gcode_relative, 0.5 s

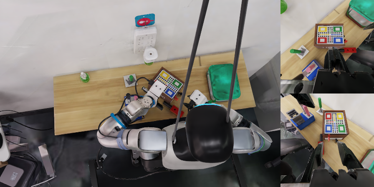R 201 -35 127, 45 61 -65, 80 -60 -2, 33. L 230 94 147, 53 -44 -72, -62 -78 2, 0. Camera -71 178 1220, 27 0 -96, 0 -100 0

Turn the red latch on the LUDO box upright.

M2
